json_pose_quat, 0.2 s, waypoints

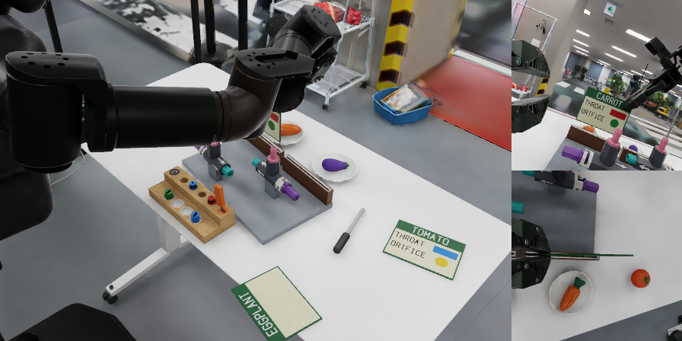R 613 -43 187, 6 49 -87, 100 -9 2, 3. L 368 166 206, 98 -18 -3, -10 -37 -92, 25. Camera -183 -805 890, 53 56 -64, 73 -69 1
{"right": {"position": [0.613, -0.043, 0.187], "rotation": [0.166, -0.711, -0.654, -0.198], "gripper": 0.003}, "left": {"position": [0.368, 0.166, 0.206], "rotation": [0.335, -0.559, 0.451, -0.610], "gripper": 0.025}}

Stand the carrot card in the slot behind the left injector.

{"right": {"position": [0.615, -0.043, 0.177], "rotation": [0.170, -0.722, -0.642, -0.193], "gripper": 0.000}, "left": {"position": [0.368, 0.166, 0.205], "rotation": [0.336, -0.561, 0.452, -0.607], "gripper": 0.027}}
